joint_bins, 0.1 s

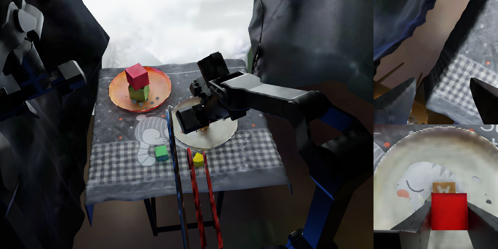R joints 21 101 67 -24 1 1, 404 -97 70, 49 17 -86, 34 -94 1, 25. L joints 1 104 107 -85 -4 -28, 357 270 196, 13 7 -99, 49 -87 0, 52. Camera -128 -1 710, 62 -5 -78, -9 -100 -1

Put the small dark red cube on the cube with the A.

127 132 131 129 127 127 45 128 128 128 128 128 128 157
